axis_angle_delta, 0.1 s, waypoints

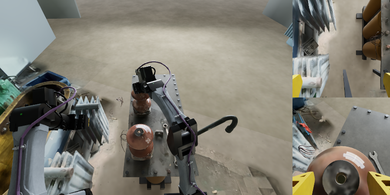R 552 -27 259, 73 28 -63, 36 -93 0, 58. L 276 274 304, 46 -1 -89, 0 -100 1, 93. Camera -66 -51 829, 68 -1 -74, -3 -100 -2

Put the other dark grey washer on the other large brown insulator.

right position: -0.4 -0.2 1.6; rotation: 0.30 -0.55 -0.78 0.3; gripper: 5.8
left position: 0.0 0.0 0.0
